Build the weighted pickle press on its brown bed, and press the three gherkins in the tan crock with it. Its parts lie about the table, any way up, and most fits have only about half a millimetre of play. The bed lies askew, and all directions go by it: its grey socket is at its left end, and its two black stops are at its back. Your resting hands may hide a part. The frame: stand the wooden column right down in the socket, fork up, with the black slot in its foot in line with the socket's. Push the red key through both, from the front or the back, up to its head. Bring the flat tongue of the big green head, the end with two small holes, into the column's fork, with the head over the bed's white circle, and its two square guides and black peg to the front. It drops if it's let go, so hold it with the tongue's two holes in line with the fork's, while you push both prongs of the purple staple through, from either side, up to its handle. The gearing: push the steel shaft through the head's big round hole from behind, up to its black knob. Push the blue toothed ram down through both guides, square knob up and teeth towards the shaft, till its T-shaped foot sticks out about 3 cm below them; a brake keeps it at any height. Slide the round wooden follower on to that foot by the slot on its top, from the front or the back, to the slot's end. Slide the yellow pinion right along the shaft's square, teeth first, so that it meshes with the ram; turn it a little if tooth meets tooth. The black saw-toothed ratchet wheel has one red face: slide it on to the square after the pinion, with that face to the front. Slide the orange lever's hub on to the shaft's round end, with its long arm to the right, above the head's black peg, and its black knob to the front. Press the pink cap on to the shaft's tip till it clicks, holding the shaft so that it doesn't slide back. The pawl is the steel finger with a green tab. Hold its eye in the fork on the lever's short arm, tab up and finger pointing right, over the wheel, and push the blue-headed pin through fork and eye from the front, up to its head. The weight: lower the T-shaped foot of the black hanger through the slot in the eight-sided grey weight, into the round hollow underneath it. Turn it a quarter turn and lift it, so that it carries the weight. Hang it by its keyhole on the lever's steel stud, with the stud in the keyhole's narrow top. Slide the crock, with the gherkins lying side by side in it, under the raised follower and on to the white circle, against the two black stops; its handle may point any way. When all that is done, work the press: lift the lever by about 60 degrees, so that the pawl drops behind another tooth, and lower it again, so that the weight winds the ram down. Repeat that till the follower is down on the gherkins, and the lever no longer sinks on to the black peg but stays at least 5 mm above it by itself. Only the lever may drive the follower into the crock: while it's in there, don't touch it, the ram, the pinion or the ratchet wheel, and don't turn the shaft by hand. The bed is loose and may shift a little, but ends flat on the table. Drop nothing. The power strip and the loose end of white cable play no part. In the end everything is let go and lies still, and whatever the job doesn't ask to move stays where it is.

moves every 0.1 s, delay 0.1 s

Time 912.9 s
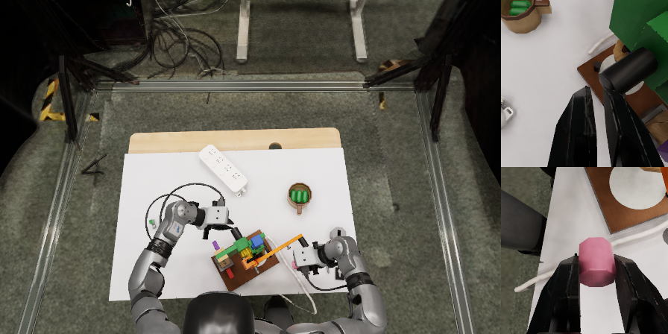C568 R532772281438578487487506599024e566716244 L486760308575565495492501400009e435723266

R486487505493518517490
R486487505493518517490
R486487505493518516490
R485486504494518516490
